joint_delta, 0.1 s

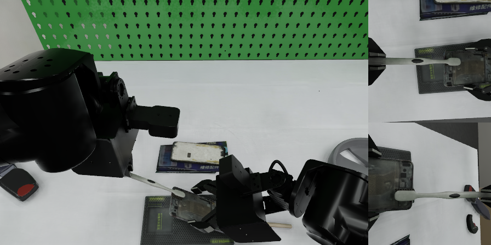R joints -22 -40 59 -99 -21 16 37, 365 -2 62, 9 84 -54, 99 -12 -1, 74. L joints -63 47 -81 -120 -11 69 -83, 398 143 173, -5 -4 -100, -99 10 5, 10. Camera 131 26 580, 70 -2 -71, -2 -100 1

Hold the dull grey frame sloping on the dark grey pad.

R500500500500500500500459 L494490500522502488498493
